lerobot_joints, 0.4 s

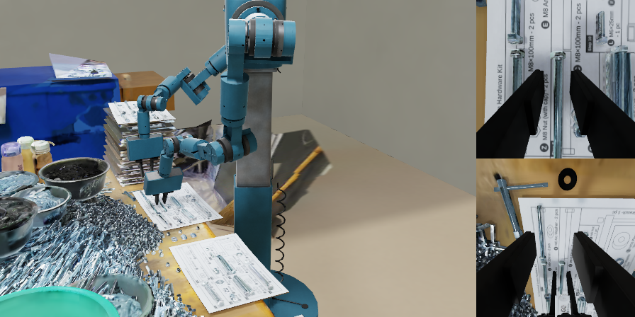R joints 140 -87 3 70 52 -78 -45, 426 -161 104, 0 0 -100, -91 -42 0, 32. L joints -92 -109 149 -62 7 53 3, 363 -60 25, 19 -40 -90, -91 -42 0, 23. Torso joints 414. Base. Camera 104 1784 873, -3 -94 -34, -100 3 0
{"right_j1.pos": 140.4, "right_j2.pos": -86.7, "right_j3.pos": 3.5, "right_j4.pos": 69.9, "right_j5.pos": 51.8, "right_j6.pos": -78.1, "right_j7.pos": -45.2, "right_grip.pos": 44, "left_j1.pos": -92.1, "left_j2.pos": -109.1, "left_j3.pos": 149.1, "left_j4.pos": -61.6, "left_j5.pos": 6.8, "left_j6.pos": 53.1, "left_j7.pos": 3.3, "left_grip.pos": 32, "t1.pos": 413.8, "forward.pos": 0.0, "left.pos": 0.0, "turn_left.pos": 0.0}

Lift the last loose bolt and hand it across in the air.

{"right_j1.pos": 140.3, "right_j2.pos": -86.7, "right_j3.pos": 3.5, "right_j4.pos": 69.9, "right_j5.pos": 51.8, "right_j6.pos": -78.1, "right_j7.pos": -45.2, "right_grip.pos": 45, "left_j1.pos": -90.6, "left_j2.pos": -105.0, "left_j3.pos": 149.8, "left_j4.pos": -73.9, "left_j5.pos": 5.3, "left_j6.pos": 61.1, "left_j7.pos": 3.9, "left_grip.pos": 30, "t1.pos": 413.8, "forward.pos": 0.0, "left.pos": 0.0, "turn_left.pos": -0.1}
